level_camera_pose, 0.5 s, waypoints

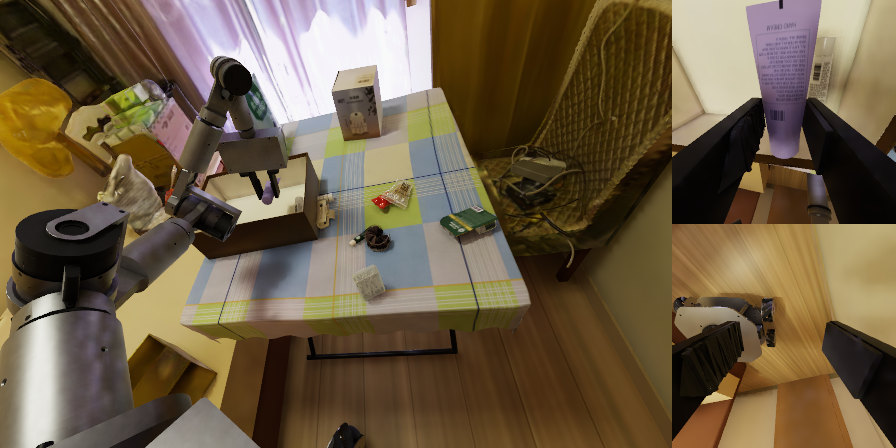R 480 597 -118, -17 95 -25, 86 2 -51, 72. L -313 465 553, -15 98 -10, 99 15 1, 34. Base. Head 35 55. Camera 596, -21 74 64, 96 27 0
R620649220483595475586502449072 L422616388485598490599515501034 B500500500 E500500

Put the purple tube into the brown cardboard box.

L416635381485598489599516501029 B500500501
